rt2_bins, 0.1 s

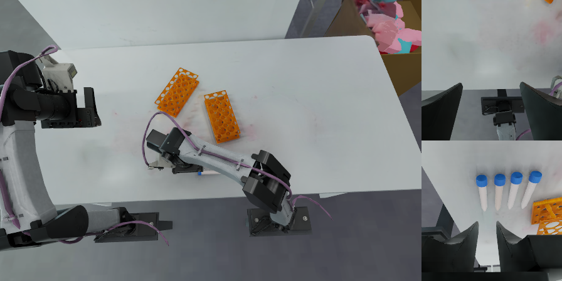R 194 3 103, 5 -6 -100, 100 -1 5, 26. L 280 326 314, 48 1 -88, -2 -100 -2, 87. Camera -5 -40 852, 36 0 -93, -4 -100 -2

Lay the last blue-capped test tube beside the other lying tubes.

1 128 128 128 128 128 128 177 128 128 128 128 128 128 0
